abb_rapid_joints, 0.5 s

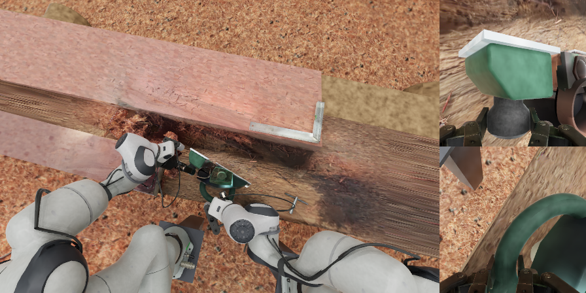R joints -19 17 73 -148 -54 158 -24, 240 115 95, 17 17 -97, 80 56 24, 29. L joints -69 -21 93 -154 -17 134 49, 343 310 89, -7 -62 -78, -21 -75 62, 54. Camera 277 147 1053, 21 5 -98, 23 -97 0
T_ROB_R: MoveAbsJ [-19.1,16.6,72.9,-147.5,-54.0,157.7,-23.9], vmax, fine, tool0;
T_ROB_R: g_MoveTo 28.7;
T_ROB_L: MoveAbsJ [-68.5,-21.0,93.3,-154.5,-16.9,134.2,49.3], vmax, fine, tool0;
T_ROB_L: g_MoveTo 54.4;

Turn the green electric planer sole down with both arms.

T_ROB_R: MoveAbsJ [-33.2,30.7,87.2,-147.8,-37.9,155.6,-31.8], vmax, fine, tool0;
T_ROB_R: g_MoveTo 0.0;
T_ROB_L: MoveAbsJ [-91.2,-17.7,109.4,-141.1,-3.5,111.8,32.7], vmax, fine, tool0;
T_ROB_L: g_MoveTo 14.2;
